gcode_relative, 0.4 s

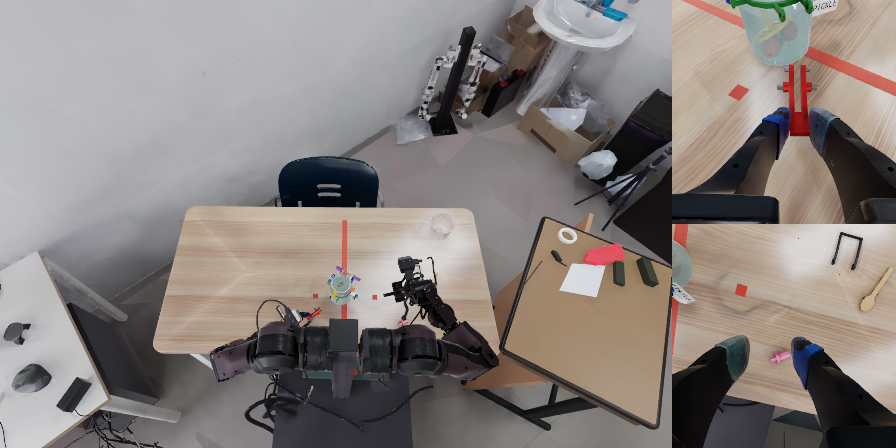R 259 -188 184, 41 10 -91, 25 -97 0, 30. L 197 118 55, 56 -74 -39, -81 -58 -5, 13. Camera -195 22 1337, 51 1 -86, 2 -100 0

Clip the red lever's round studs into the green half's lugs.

T1 G91 G1 X0.0 Y0.0 Z0.0 A0.0 B0.0 C0.0 S29.7
T2 G91 G1 X0.3 Y-20.0 Z4.2 A-3.8 B-2.5 C14.4 S0.0
